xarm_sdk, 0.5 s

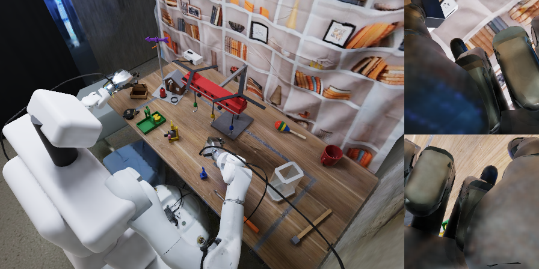R 457 -133 180, 73 11 -67, 6 -99 -10, 22, tips -41 -145 241, -40 -175 241, -18 -139 143, 9 -133 147, 29 -139 138. L 501 600 129, 68 21 -70, 67 21 72, 37, tips -15 151 233, -15 196 232, 1 151 133, 23 148 131, 42 154 122. Camera -56 -562 1185, 42 43 -80, 72 -70 0
right.set_servo_cartesian([457.5, -133.4, 180.3, -171.5, -47.1, -2.9])
right.set_gripper_position(191)
right.move_thumb(-41.0, -145.4, 240.9)
right.move_index(-40.0, -174.8, 240.7)
right.move_middle(-17.8, -138.6, 143.2)
right.move_ring(9.4, -133.3, 147.4)
right.move_little(29.1, -138.6, 138.4)
left.set_servo_cartesian([501.2, 599.7, 129.0, 134.3, 0.1, 107.3])
left.set_gripper_position(328)
left.move_thumb(-14.9, 150.8, 233.1)
left.move_index(-15.2, 195.6, 232.2)
left.move_middle(1.2, 150.7, 133.0)
left.move_ring(22.8, 147.7, 131.4)
left.move_little(41.7, 153.8, 122.1)

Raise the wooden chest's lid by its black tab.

right.set_servo_cartesian([457.4, -133.2, 180.3, -171.5, -47.1, -2.9])
right.set_gripper_position(211)
right.move_thumb(-40.7, -146.2, 240.6)
right.move_ring(9.4, -133.4, 147.3)
left.set_servo_cartesian([536.9, 634.6, 144.8, 133.9, -0.1, 107.3])
left.set_gripper_position(355)
left.move_thumb(-14.8, 151.2, 233.0)
left.move_index(-15.1, 195.1, 232.1)
